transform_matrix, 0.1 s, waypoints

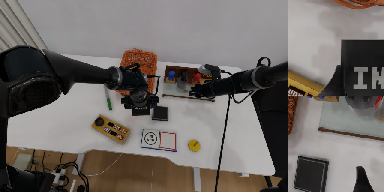R 406 -222 125, 36 38 -85, 23 -92 -31, 37. L 328 13 110, 23 0 -97, 11 -99 2, 76. Camera -1 -35 681, 55 6 -83, 10 -99 0
right matrix: 0.905 0.231 0.358 0.406 0.085 -0.922 0.379 -0.222 0.418 -0.312 -0.853 0.125; gripper: 0.037
left matrix: 0.968 0.115 0.225 0.328 0.117 -0.993 0.004 0.013 0.224 0.023 -0.974 0.110; gripper: 0.076

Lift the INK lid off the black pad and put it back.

right matrix: 0.970 0.187 0.157 0.339 -0.004 -0.631 0.776 -0.235 0.244 -0.753 -0.611 0.053
left matrix: 0.976 0.036 0.216 0.357 0.047 -0.998 -0.043 -0.074 0.214 0.053 -0.975 0.050; gripper: 0.063
